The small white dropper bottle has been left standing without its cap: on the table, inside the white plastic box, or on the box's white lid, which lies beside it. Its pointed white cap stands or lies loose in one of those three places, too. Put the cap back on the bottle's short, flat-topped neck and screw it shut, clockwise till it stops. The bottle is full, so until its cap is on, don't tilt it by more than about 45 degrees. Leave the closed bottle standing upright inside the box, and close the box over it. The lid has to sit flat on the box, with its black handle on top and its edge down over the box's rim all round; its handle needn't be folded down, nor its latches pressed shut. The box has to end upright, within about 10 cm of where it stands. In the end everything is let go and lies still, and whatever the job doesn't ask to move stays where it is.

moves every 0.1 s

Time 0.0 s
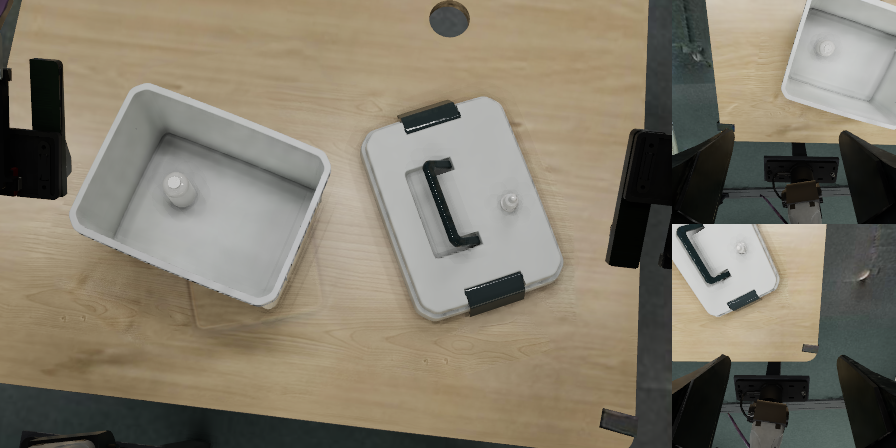C577 R570659288504589545599501488087 L434659303506587549599499490087

R488505502500497500469 L502503487505502498473
R475510505501494500469 L504507474511504497473
R464513507502491501480 L500505461515505495483
R461508508505492501500 L496493458520506495500
R463503508507494501500 L493489463521507494500
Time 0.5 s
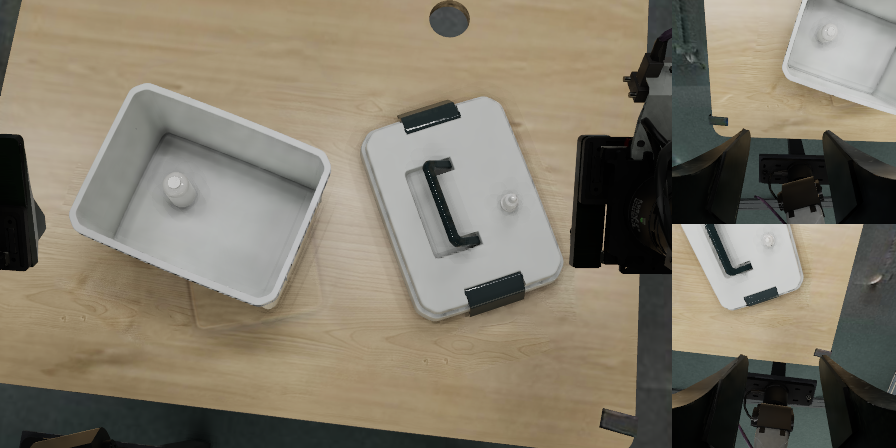C577 R558666290497591542600503501058 L431663289508582557600496493060

R474499507507497500500 L498494478515509496500
R473501507507497501500 L509499483514512496500
R470503508507497501500 L518501485516513497500
R461505508506495502500 L522501479519512497500
R471501507506497502500 L519495484518510499500
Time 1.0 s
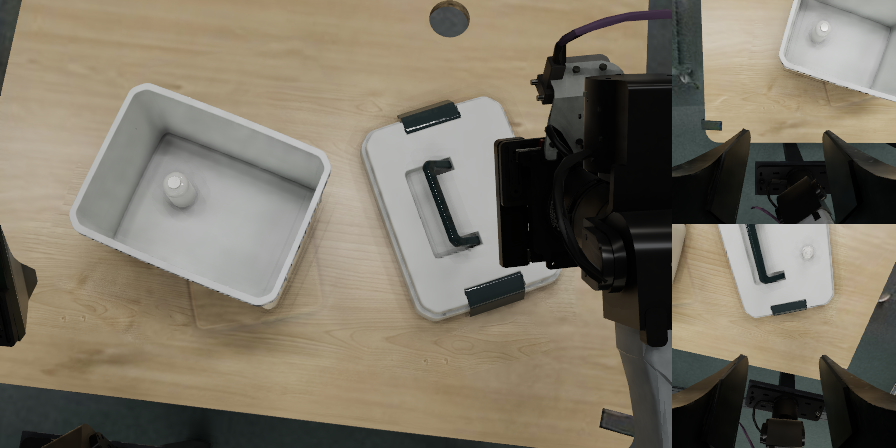C577 R544671293491589544599504512058 L431665279513571569599493489060

R472501509507498502500 L528494493519511500500
R470503510507498501500 L536498499519511500500
R462506510506496501500 L541503500519510499500
R471502509506497502500 L531498501516505498500
R472504511505498501500 L527495504517500498500
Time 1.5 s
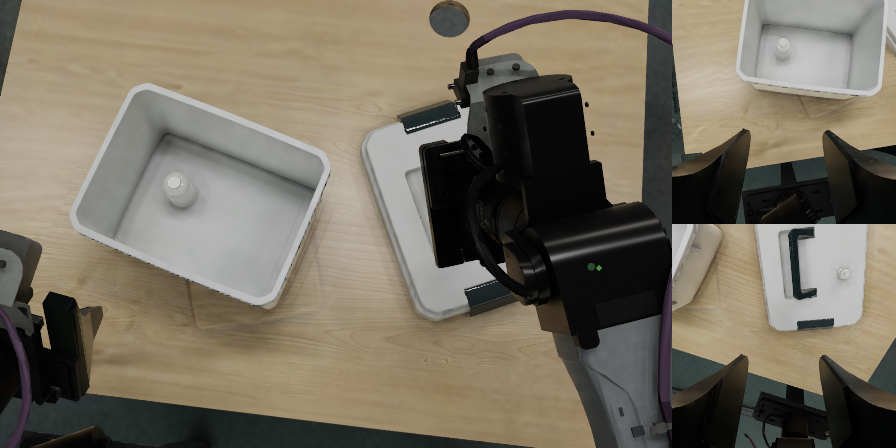C577 R531674295485587546598505521058 L445667274525557579596497472060

R469508513504498501500 L526498508517497498500
R461513513504496500500 L533501507519497498500
R470512512503498500500 L515493510518489496500
R471512513503499500500 L506489517520480493500
R469511515504499500500 L507491520522478491500
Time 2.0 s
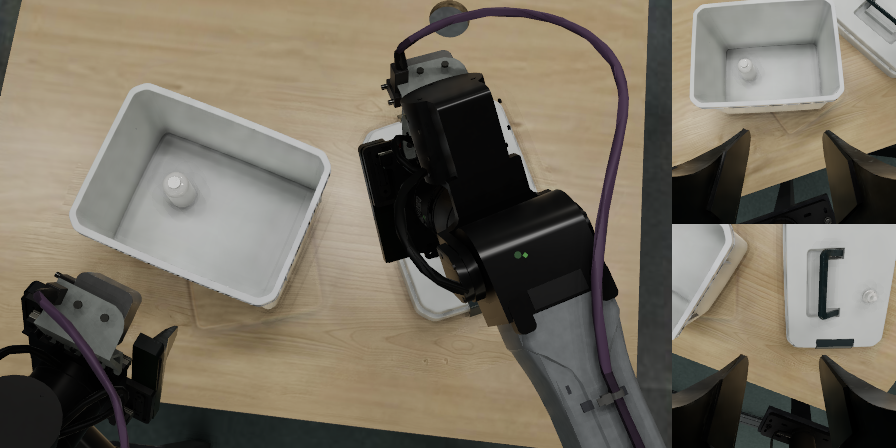C577 R519678298482586547596504529058 L462673272539547579589503455060

R461514515504497500500 L520494515523484490500
R469512512503498500500 L507490516519482489500
R470513513503498500500 L507488516519482486500
R468513514503498499500 L515491512519487486500
R460515515503497499500 L529499505519494487500
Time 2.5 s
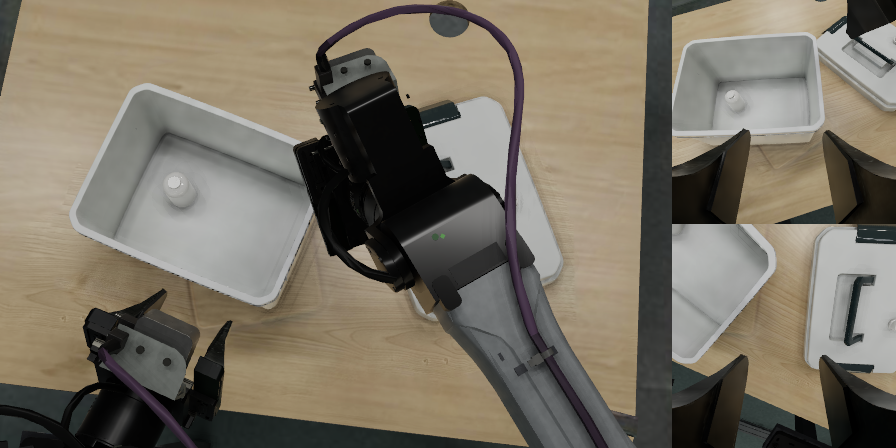C577 R506685301480587546593503537058 L473677273539528588591507458060

R468511513503498500500 L520495505514494488500
R468505515504499501500 L520492503514495487500
R465501518506499502500 L525493500515497487500
R457504519505498501500 L533503494516500490500
R465503516505498501500 L524498496512499492500
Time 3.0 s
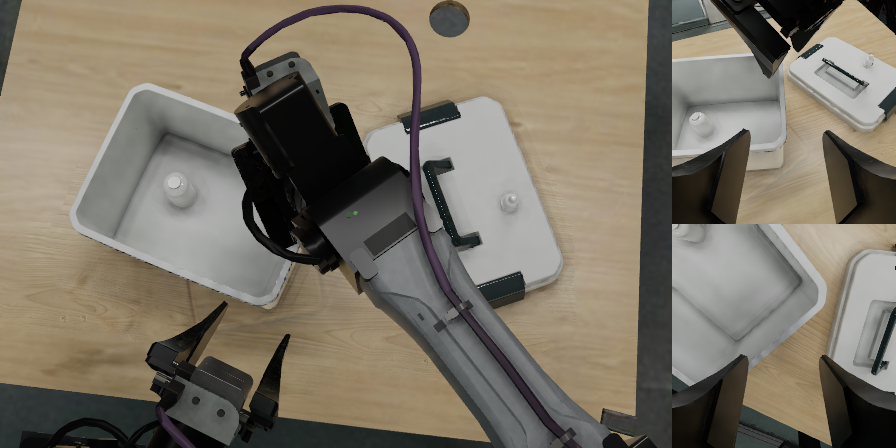C577 R493692304479588543590501543058 L485683271544510589589506456060

R466504516504499501500 L518491496509498490500
R465503517505499501500 L516487494507497489500
R456505519505498502500 L519495490507498491500
R465504514504499501500 L513498493505498494500
R466506514503499501500 L504494498503497494500
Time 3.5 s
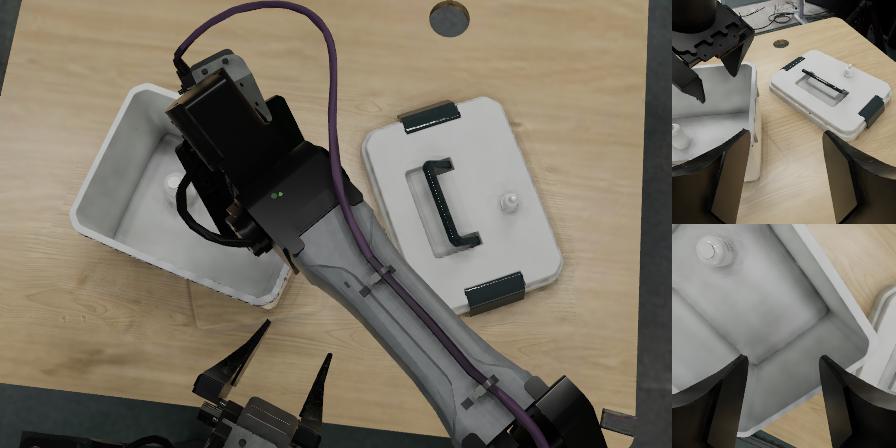C577 R480698307477588542588500548058 L494685268545500589589506455060

R464505516503499501500 L497487501501497492500
R457508517503498501500 L495489501500498494500
R467508512 L496494501500498497500
R468511509502499501500 L496496501
R470510510501500501500 L497498500
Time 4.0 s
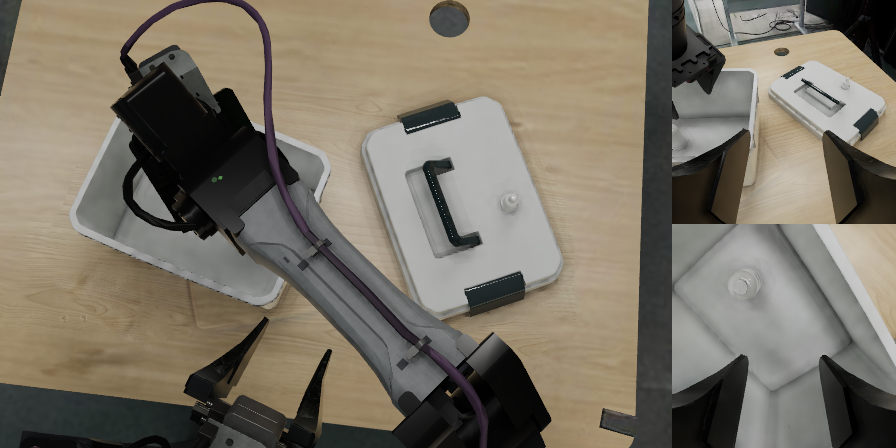C577 R468703311475588541585499552058 L493682268543498590590500457060

R466509513502499502500 L498499500
R469510511
R480508506
R484506505500500500500
R486505504
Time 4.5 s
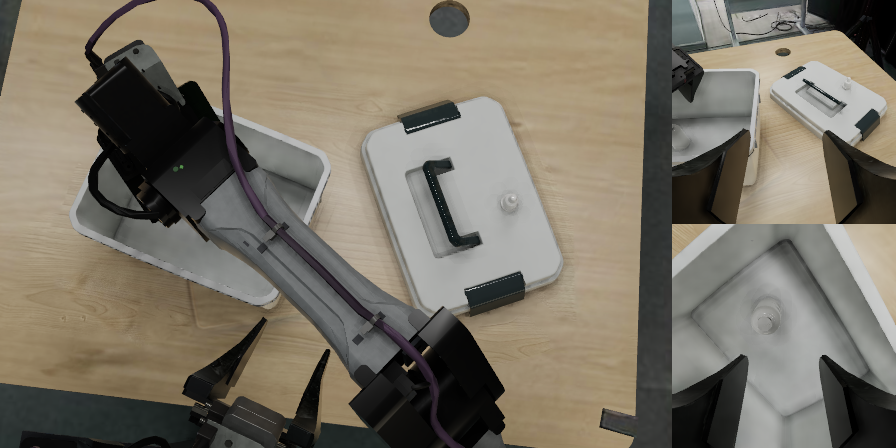C577 R459707315473587542584500554058 L493682268543498590590500457060

R487507504
R490509500
R490509500
R490507501500500500500
R490506502
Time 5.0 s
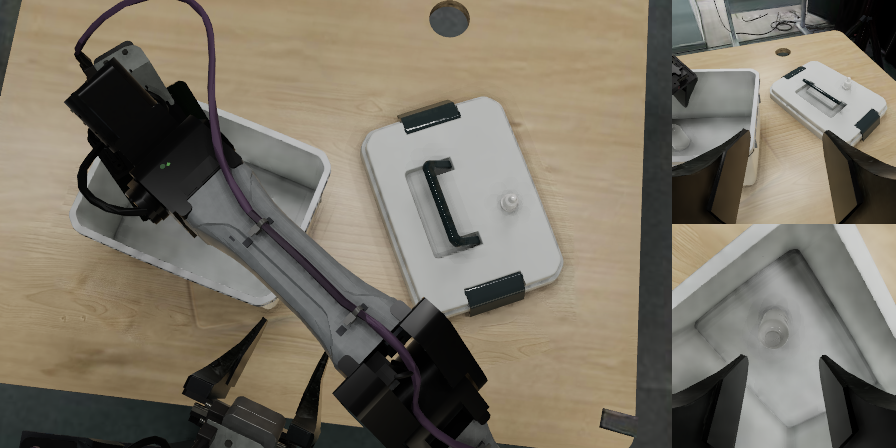C577 R457710315474587541584500555058 L493682268543498590590500457060

R490506502
R490505502
R491503502
R492500502
R492498503
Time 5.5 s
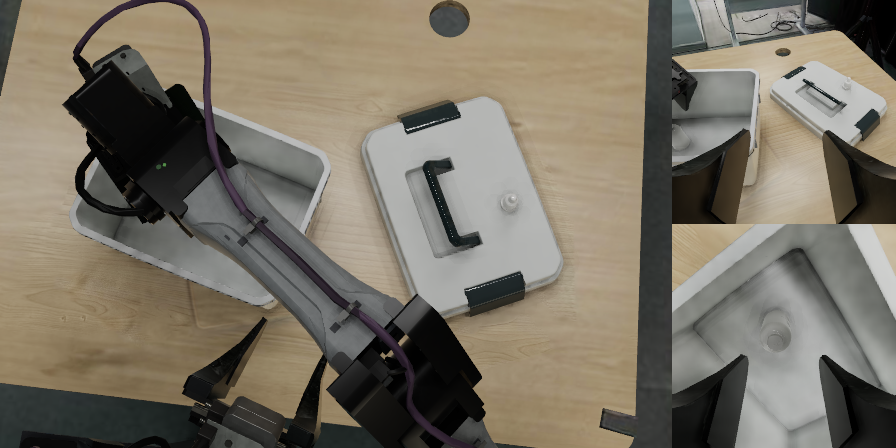C577 R456712315474588540583500555058 L493682268543498590590500457060

R492498503
R494499502
R497501500
hold
hold
